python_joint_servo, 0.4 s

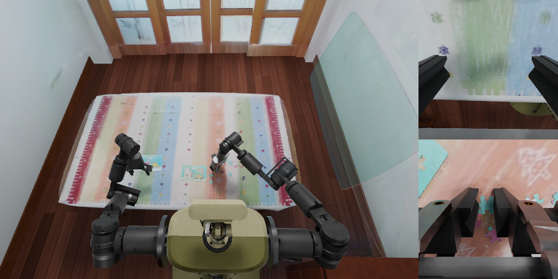R joints -31 108 43 -43 30 87 6, 481 1 17, 14 11 -98, 62 -78 0, 16. L joints -125 -78 111 -111 -35 140 -38, 392 428 113, -7 0 -100, 1 -100 -1, 78. Camera -114 6 1331, 52 3 -86, 2 -100 -2
right.servo_j([-0.546, 1.877, 0.759, -0.755, 0.524, 1.511, 0.105])
right.gripper.move(0.016)
left.servo_j([-2.181, -1.367, 1.936, -1.931, -0.607, 2.441, -0.666])
left.gripper.move(0.078)

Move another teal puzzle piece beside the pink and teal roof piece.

right.servo_j([-0.548, 1.877, 0.758, -0.755, 0.522, 1.509, 0.106])
right.gripper.move(0.008)
left.servo_j([-2.173, -1.364, 1.934, -1.938, -0.607, 2.443, -0.665])
